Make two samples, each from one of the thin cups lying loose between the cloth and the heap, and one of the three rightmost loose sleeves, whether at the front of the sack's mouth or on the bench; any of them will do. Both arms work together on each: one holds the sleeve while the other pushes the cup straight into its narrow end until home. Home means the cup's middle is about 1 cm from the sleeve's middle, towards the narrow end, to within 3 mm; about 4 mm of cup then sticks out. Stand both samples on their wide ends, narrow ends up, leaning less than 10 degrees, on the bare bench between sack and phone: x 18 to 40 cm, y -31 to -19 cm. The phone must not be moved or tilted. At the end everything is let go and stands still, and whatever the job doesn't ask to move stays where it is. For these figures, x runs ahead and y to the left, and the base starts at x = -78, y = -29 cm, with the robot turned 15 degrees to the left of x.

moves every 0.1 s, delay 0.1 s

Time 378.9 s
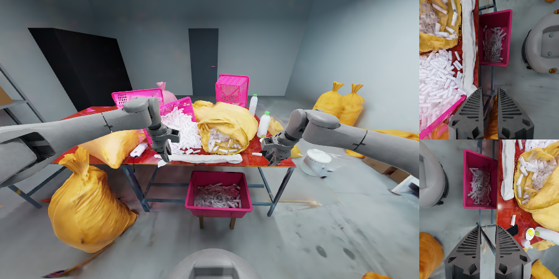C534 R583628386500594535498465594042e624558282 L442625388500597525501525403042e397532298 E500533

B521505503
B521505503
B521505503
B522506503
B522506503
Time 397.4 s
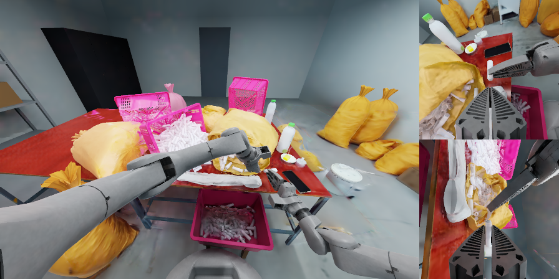C533 R584639380486509599505401510017e623576237 L569637378552580530511528405004e453559315 E500533

R510504506500503518490e490515494 L434508511496491499500
R511512502498503522490 L434513512495490499506
R512508505499504524490 L433515513495490499506
R513504508500504524490 L434515513495489499507
R513502509501503524490 L435514513495489499506
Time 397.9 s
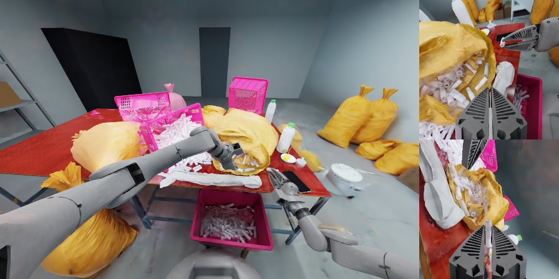C533 R589640382488505599536407509017e620581236 L541640384549581533524523406004e432563311 E500533

R513501510501503524490e483519499 L436514512495490499505
R513502510500504523490e481520499 L436514512495490499500
R511508505499504524490 L437512513496490499505
R511508505500503524490 L437512513496490499505
R512504508501503524490 L436514513495490498506
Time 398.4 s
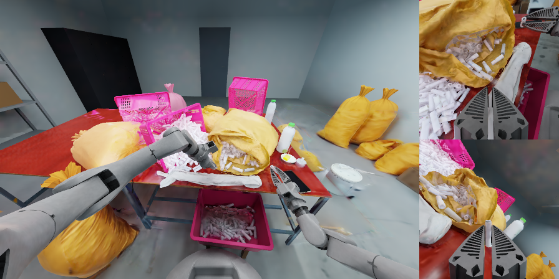C533 R596642387493500600574432505017e612590236 L507645393544582536543516411012e415564303 E500533

R513501510501504524490 L435514513495490498500
R512500510500504524490 L439512513496490499505
R512501510500503524490 L444510512496491499500
R511501509501503523490 L456508509496493499500
R512501509501504523490 L463507507497494499500
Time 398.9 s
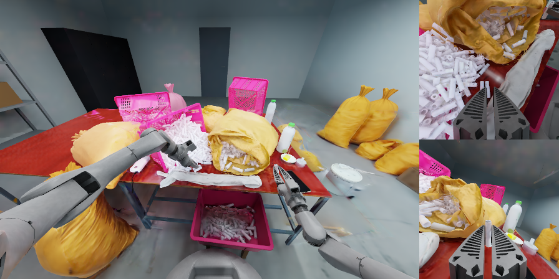C533 R603643391500499600595469500017e604596239 L478651400540584537557509418018e406562298 E500533

R511506509501503523490 L477502505499496499500
R510511508501503522490 L485501503499497499500
R505515506501502513490 L494501500
R500517503501501504490 L497500500
R500514502
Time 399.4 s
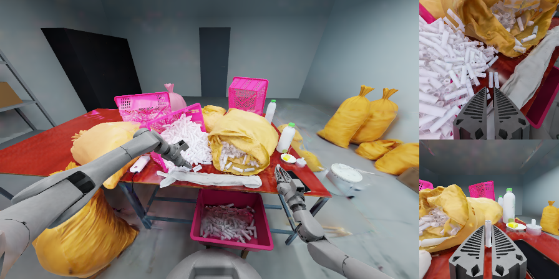C533 R608648394504498600600499496017e595601243 L469653402538585537561507421018e404561296 E500533

R499510501 L500498500
R499506501 L500498500
R499506501 L501498500
R499505501 L500498500
R499505500
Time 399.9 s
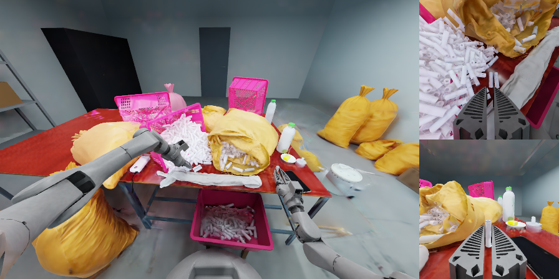C533 R608651394505497600600499495017e590604246 L469653402539584537561507421018e404561297 E500533

R499505499
R499505500
R499505500
R499505499
R499505499
R499505499
R499505499498500500515
R499505499498500500515
R499505499499499500513
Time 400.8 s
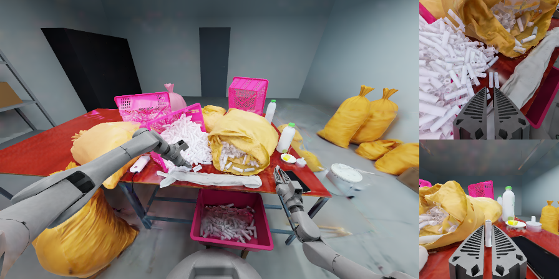C533 R608651395505498600600500495023e590604247 L469653402539584537561506421018e404561296 E500533

hold
R500497501
R500497501
hold
R500496496
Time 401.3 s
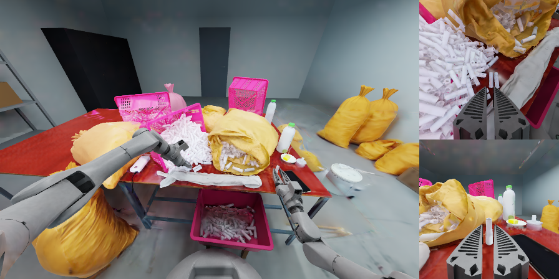C533 R608652395505498600600500495030e591603246 L469653402539584537561506421018e404561296 E500533

R500493493
R496487483499499499500
R493480476499499497500
R474482478497494490500
R456486484496489485500
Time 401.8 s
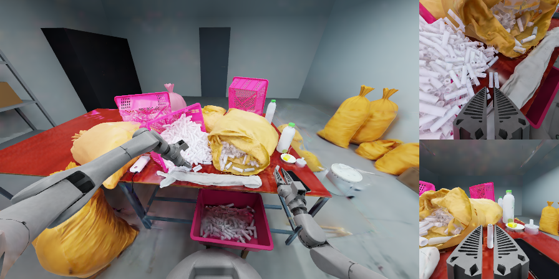C533 R605645389503498600600497497030e600599238 L469653402539584537561506421018e404561296 E500533

R448491491495486482500
R448494495495486481500
R448495497495487481500e520482498
R447494498496487481500e517483500
R448495498495487481500
